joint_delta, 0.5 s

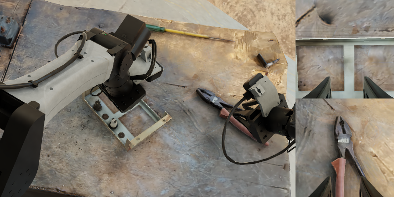R joints -27 95 47 -22 -41 -62, 335 -278 59, 53 46 -71, 67 -74 2, 32. L joints -31 119 91 -52 3 19, 368 -4 57, 13 -14 -98, -77 -64 -1, 36. Camera 7 -12 759, 46 -6 -89, -2 -100 5

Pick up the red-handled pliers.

R495541455563498494499 L498529469539500500499
